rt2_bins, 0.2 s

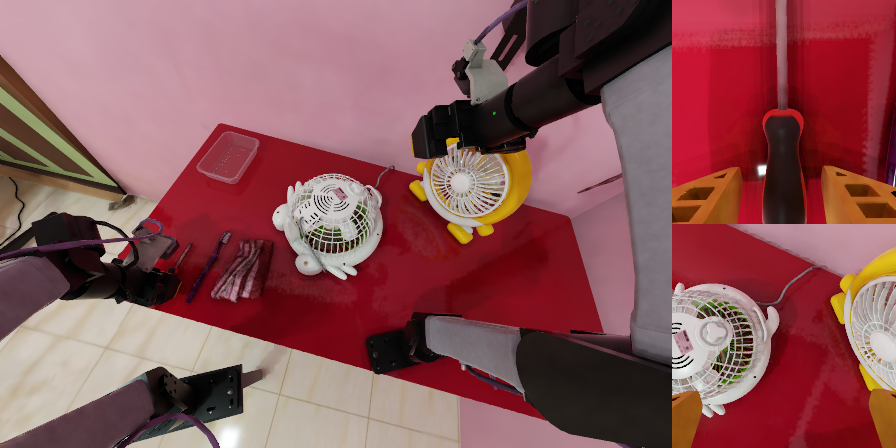R 280 -277 308, 48 1 -88, 0 -100 -1, 93. L 230 283 19, 23 -11 -97, -45 -89 0, 41. Camera 25 -7 568, 46 -19 -87, -20 -97 10

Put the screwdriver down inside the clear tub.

0 128 128 128 128 128 128 0 129 128 128 128 127 128 156
